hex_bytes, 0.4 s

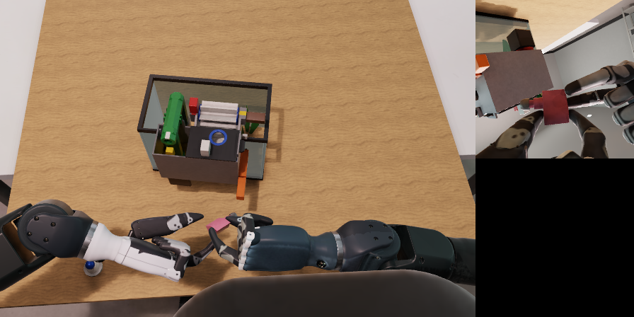R -27 652 219, -71 24 66, -70 -29 -66, 25, tips 11 95 174, 12 139 182, -3 97 122, -22 100 124, -41 101 123. L -48 663 214, 83 9 55, 45 49 -75, 37, tips -10 92 176, -10 146 186, 4 98 123, 23 100 124, 41 103 123. Camera 886, 0 89 45, 100 0 0

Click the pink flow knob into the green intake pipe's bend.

800800800800800800FFF8008008008008008008008008008008008008008008007F78118857F97F880AA41800800800800800800800800800800800800800800800
